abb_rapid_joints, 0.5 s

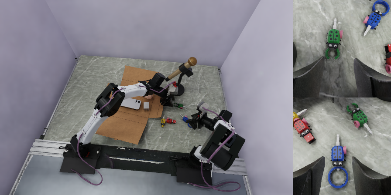R joints -33 77 25 -24 -64 -70, 243 -297 55, 60 69 -42, 75 -67 -3, 47. L joints -46 141 107 -9 49 29, 347 -194 51, -16 -89 -43, -99 15 5, 49. Camera -173 -46 924, 53 2 -85, 8 -100 2
T_ROB_R: MoveAbsJ [-33.0,76.8,25.4,-23.6,-63.7,-69.7], vmax, fine, tool0;
T_ROB_R: g_MoveTo 46.8;
T_ROB_L: MoveAbsJ [-45.8,140.7,106.9,-8.5,48.9,29.0], vmax, fine, tool0;
T_ROB_L: g_MoveTo 48.6;

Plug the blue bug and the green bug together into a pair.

T_ROB_R: MoveAbsJ [-33.5,76.9,24.5,-22.7,-65.8,-70.9], vmax, fine, tool0;
T_ROB_R: g_MoveTo 47.2;
T_ROB_L: MoveAbsJ [-46.8,145.0,113.1,-6.4,47.1,27.0], vmax, fine, tool0;
T_ROB_L: g_MoveTo 49.3;
